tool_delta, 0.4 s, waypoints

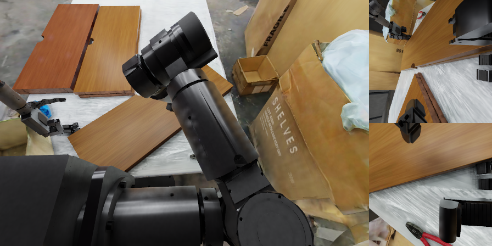R 90 677 417, -58 81 -12, -81 -55 18, 123, tips -62 -29 152, -100 -165 147, -79 -191 142, -6 -90 63. L -536 649 365, 70 23 68, 25 81 -53, 122, tips -61 50 146, -92 187 128, -70 213 122, -11 105 32. Camera 758, 2 90 44, 100 -2 0

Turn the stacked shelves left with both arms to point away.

R487500497500501498501t500500500i500501500m500500500r500500500 L506502503501499499502t500500500i500500500m500501500r500500500
